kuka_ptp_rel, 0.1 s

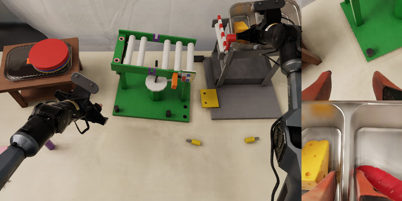R joints -6 125 -123 5 45 -12, 595 -358 265, 75 -6 -66, 2 -99 10, 23. L joints -15 90 -59 -1 24 16, 392 168 178, 62 -18 -77, -48 -85 -19, 49. Camera -2 -8 849, 51 -1 -86, -2 -100 0

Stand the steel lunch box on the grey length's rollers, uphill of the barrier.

R: PTP_REL {A1 0.00, A2 -5.48, A3 9.20, A4 3.22, A5 -5.39, A6 -0.72}
R: GRIP(24.2)
L: PTP_REL {A1 0.32, A2 1.94, A3 4.39, A4 3.79, A5 -9.98, A6 -3.46}
L: GRIP(49.6)
